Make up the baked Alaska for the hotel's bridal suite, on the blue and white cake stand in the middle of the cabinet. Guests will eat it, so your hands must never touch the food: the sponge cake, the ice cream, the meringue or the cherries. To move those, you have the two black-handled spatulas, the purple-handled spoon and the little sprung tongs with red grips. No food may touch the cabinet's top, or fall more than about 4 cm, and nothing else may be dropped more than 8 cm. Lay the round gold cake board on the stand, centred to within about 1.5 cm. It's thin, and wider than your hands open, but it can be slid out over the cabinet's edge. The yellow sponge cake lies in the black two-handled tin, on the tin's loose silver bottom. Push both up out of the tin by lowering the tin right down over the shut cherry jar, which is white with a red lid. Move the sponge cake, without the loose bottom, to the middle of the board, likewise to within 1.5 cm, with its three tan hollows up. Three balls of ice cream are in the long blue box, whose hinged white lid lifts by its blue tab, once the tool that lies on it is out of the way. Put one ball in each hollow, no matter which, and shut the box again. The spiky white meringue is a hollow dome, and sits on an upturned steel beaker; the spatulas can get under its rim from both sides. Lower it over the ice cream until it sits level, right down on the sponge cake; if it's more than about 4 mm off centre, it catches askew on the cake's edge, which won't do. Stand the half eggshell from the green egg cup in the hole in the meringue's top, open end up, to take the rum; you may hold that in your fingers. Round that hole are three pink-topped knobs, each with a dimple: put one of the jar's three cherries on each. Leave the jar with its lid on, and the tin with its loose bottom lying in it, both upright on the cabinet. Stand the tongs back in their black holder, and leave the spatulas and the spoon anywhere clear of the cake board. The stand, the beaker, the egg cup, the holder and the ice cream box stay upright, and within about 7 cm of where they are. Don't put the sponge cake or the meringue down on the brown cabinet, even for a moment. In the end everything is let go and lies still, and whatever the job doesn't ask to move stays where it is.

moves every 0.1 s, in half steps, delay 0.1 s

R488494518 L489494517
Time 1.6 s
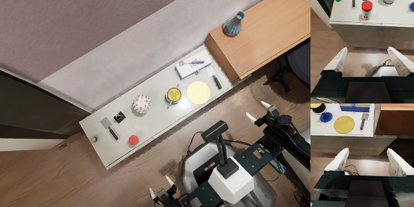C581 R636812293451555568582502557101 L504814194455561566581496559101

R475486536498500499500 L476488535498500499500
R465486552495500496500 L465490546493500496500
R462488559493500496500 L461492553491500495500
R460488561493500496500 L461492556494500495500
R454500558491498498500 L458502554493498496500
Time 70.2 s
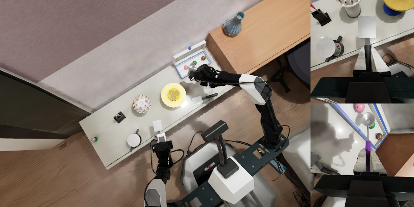C581 R570829351496584554525448582012 L506820254485575564598501522016

R494500508503504497490
R494498511504504495490
R490498512505504494490
R491500511504504495490
R493500505
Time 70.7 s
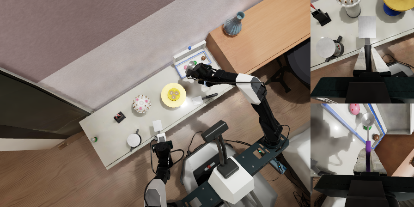C581 R569829354501582557526445579012 L506820254485575564598501522016

R496498502
hold
hold
hold
hold
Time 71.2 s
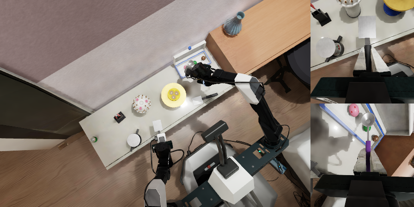C581 R568829354502582557526444579012 L506820254485575564598501522016

hold
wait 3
R500518497501500496490
R497536495502498494490
R492546491
R490544490
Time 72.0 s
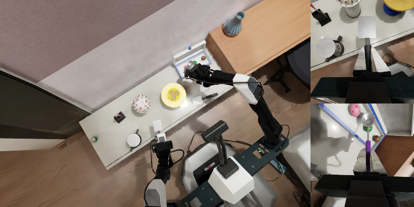C581 R568833354503581558525443578012 L506820254485575564598501522016

R480524489497498500490
R472512484
R464502481497500503490
R463502479
R466502482497500503490
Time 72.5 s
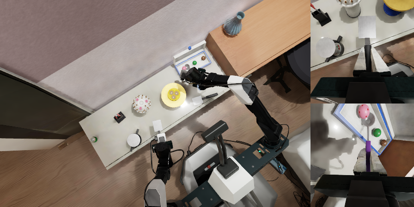C581 R561837350503582557525444579012 L506820254485575564598501522016

R467504483
R478502489498498506490
R485502493497498510490
R498506499490500518490
R507506504487500525490
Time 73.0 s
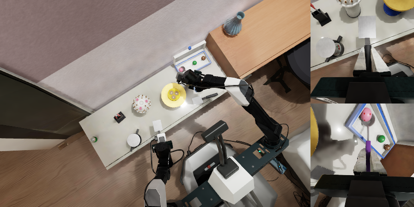C581 R556838347497584554528448581012 L506820254485575564598501522016

R517506511486502527490
R518506510486502527490
R520496511483502530490
R522484511484502531490
R523472513485502534490
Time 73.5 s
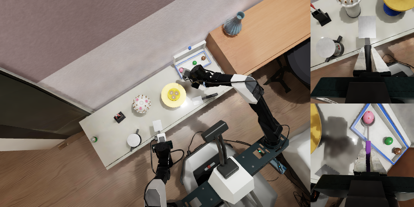C581 R558839347473588540539472588012 L506820254485575564598501522016

R521466512485500534490
R510462488490496525490
R498458459496492517490
R490466455497492513490
R484468450499490507490
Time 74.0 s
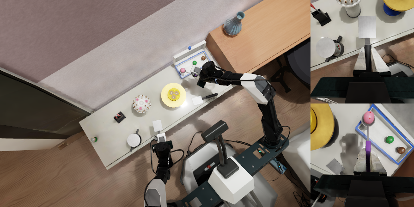C581 R559832342455584530540488591012 L506820254485575564598501522016

R480468442502488504490
R479468441502488504490
R480468442503488505490
R479466438503488505490
R480468439502488504490
